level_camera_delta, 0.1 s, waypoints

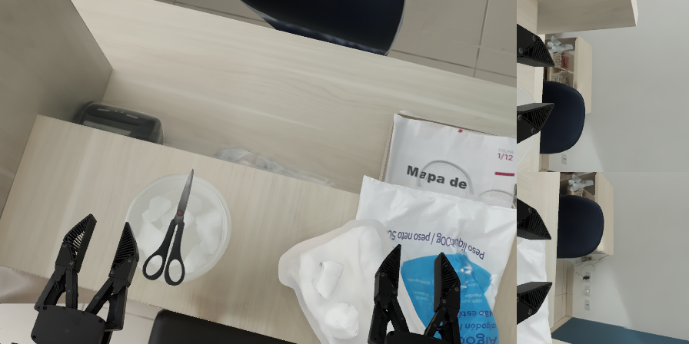R 207 766 56, 18 36 92, 98 0 -19, 50. L -195 757 94, 21 19 96, 98 0 -22, 44. Camera 898, 0 98 22, 100 0 0

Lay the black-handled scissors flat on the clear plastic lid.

done
